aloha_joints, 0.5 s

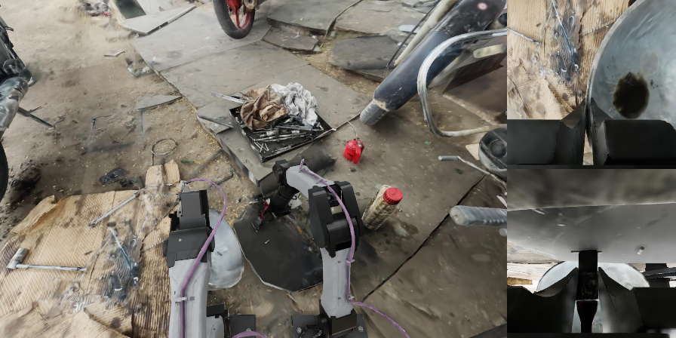R joints 14 122 88 -62 -23 73, 331 22 8, -19 36 -91, -87 -49 -1, 24. L joints 7 53 53 -55 -30 11, 191 274 160, 44 55 -71, 23 -83 -51, 4. Camera -53 64 763, 64 -2 -77, -2 -100 1
[0.118, 0.932, 0.934, -0.959, -0.520, 0.193, 0.05, 0.240, 2.135, 1.540, -1.083, -0.406, 1.274, 0.27]

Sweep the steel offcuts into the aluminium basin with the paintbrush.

[0.118, 0.932, 0.934, -0.959, -0.520, 0.193, 0.00, 0.339, 2.099, 1.494, -1.059, -0.372, 1.319, 0.00]
